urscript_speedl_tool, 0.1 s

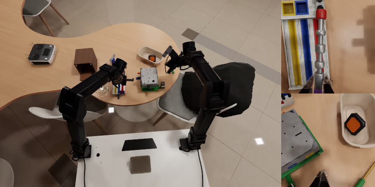R 151 770 610, -58 71 40, 56 0 83, 0. L -132 836 523, 6 93 36, 99 -2 -10, 11. Camera 927, -1 88 47, 100 1 0

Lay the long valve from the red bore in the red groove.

speedl(in_tool([0.000, 0.000, 0.000, 0.00, 0.00, 0.00]), a=5) # right
rq_move(255) # right
speedl(in_tool([-0.020, -0.004, 0.046, 0.05, 0.01, -0.09]), a=5) # left
rq_move(255) # left
